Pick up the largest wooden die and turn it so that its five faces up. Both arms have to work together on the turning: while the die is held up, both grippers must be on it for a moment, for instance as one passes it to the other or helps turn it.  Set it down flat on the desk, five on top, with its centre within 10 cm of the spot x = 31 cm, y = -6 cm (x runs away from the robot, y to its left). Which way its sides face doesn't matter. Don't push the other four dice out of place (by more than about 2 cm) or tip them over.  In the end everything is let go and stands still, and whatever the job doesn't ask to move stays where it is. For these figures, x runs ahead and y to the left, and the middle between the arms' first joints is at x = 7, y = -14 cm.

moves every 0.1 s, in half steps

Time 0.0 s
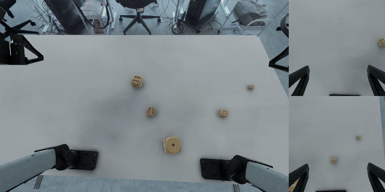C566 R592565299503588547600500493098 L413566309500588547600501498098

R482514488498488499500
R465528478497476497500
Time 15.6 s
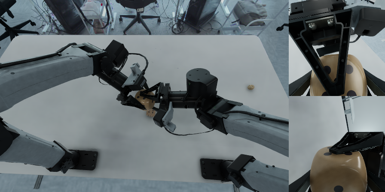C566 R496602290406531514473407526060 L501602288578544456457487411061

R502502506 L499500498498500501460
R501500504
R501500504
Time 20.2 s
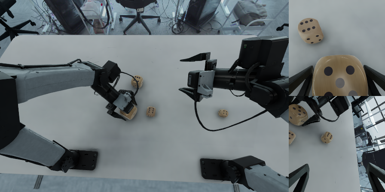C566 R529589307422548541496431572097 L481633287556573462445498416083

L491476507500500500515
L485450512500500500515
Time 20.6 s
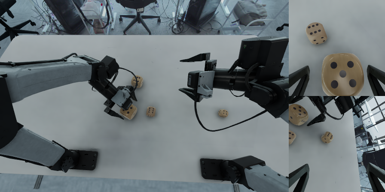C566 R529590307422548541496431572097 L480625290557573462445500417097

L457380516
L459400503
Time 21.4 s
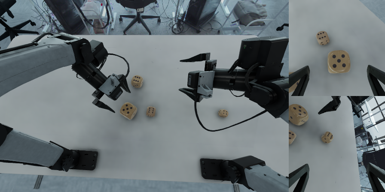C566 R529590307422548541496431572097 L475611291556573461444498417098

L494494500
L496494501
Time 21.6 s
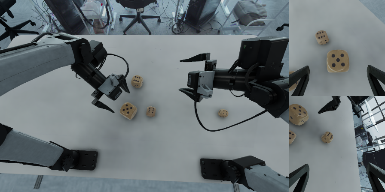C566 R529590307422548541496431572097 L475611291556573461444498417098

L499494502
L501496502
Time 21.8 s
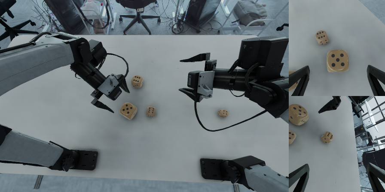C566 R529590307422548541496431572097 L474610291556573461444498417098

hold
hold
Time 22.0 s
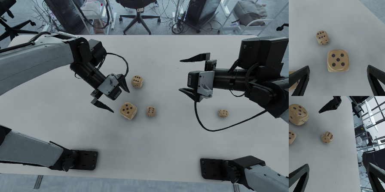C566 R529590307422548541496431572097 L474610291556573461444499417098

hold
hold
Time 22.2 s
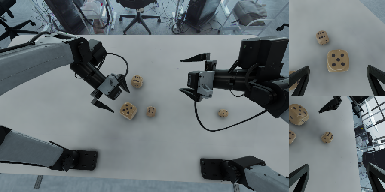C566 R529590307422548541496431572097 L474610291556573461444499417098

hold
hold
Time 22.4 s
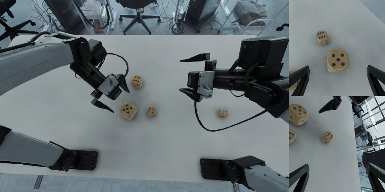C566 R529590307422548541496431572097 L474610291556573461444499417098

hold
hold
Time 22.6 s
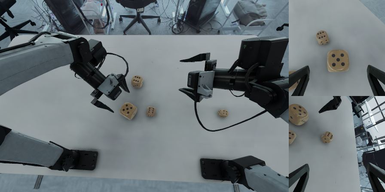C566 R529590307422548541496431572097 L474610291556573461444499417098

hold
hold
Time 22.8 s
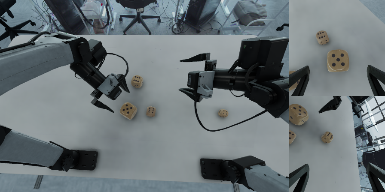C566 R529590307422548541496431572097 L474610291556573461444499417098

hold
hold
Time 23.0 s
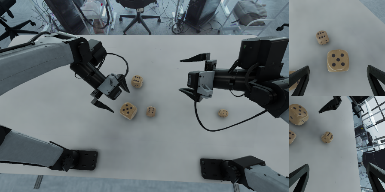C566 R529590307422548541496431572097 L474610291556573461444499417098

done
